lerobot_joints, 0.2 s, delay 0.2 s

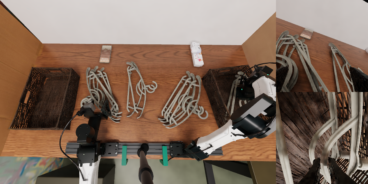R joints -41 121 95 -51 29 -25, 283 -605 89, -18 -49 -85, -28 -81 52, 11. L joints 2 2 1 -8 8 -22, 241 238 170, 99 -7 -14, -1 -93 36, 89. Camera 61 31 791, 36 1 -93, 1 -100 -1
{"right_j1.pos": -40.9, "right_j2.pos": 120.9, "right_j3.pos": 94.5, "right_j4.pos": -51.1, "right_j5.pos": 28.9, "right_j6.pos": -25.5, "right_grip.pos": 12, "left_j1.pos": 1.6, "left_j2.pos": 1.6, "left_j3.pos": 1.0, "left_j4.pos": -7.6, "left_j5.pos": 7.5, "left_j6.pos": -21.6, "left_grip.pos": 100}

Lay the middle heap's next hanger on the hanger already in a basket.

{"right_j1.pos": -40.7, "right_j2.pos": 121.1, "right_j3.pos": 95.1, "right_j4.pos": -51.5, "right_j5.pos": 28.6, "right_j6.pos": -25.2, "right_grip.pos": 0, "left_j1.pos": 1.6, "left_j2.pos": 1.6, "left_j3.pos": 1.0, "left_j4.pos": -7.6, "left_j5.pos": 7.5, "left_j6.pos": -21.6, "left_grip.pos": 100}
